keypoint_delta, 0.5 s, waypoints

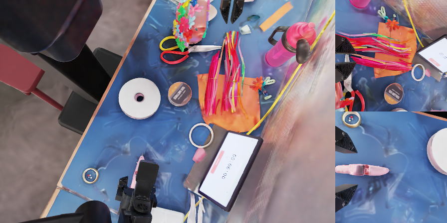R -97 774 -84, -13 96 26, 96 19 -21, 57. L 195 690 426, 1 82 -57, -100 0 -1, 14. Camera 875, 0 98 18, 100 0 0

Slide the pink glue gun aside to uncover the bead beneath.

R497544519494503490502504486 L500500500496500500505500500
